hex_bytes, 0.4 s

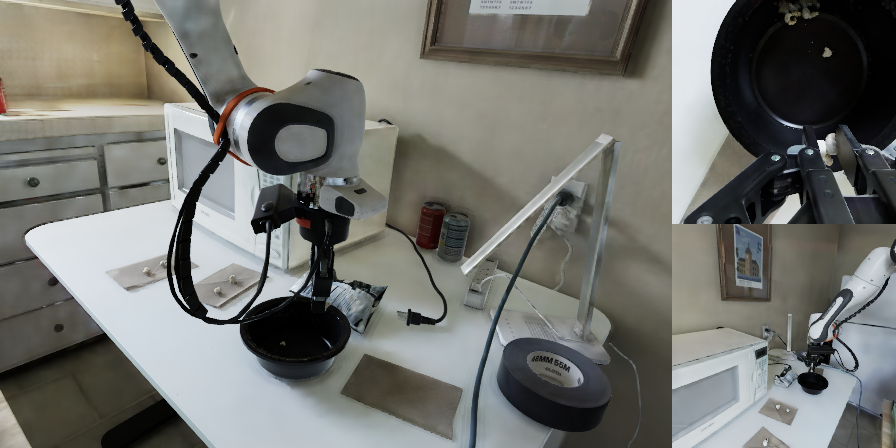R 0 367 581, 0 100 0, -7 0 100, 20. Camera 471, 3 37 93, 100 -8 0

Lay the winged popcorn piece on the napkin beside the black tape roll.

7FD8027FC800800800C77
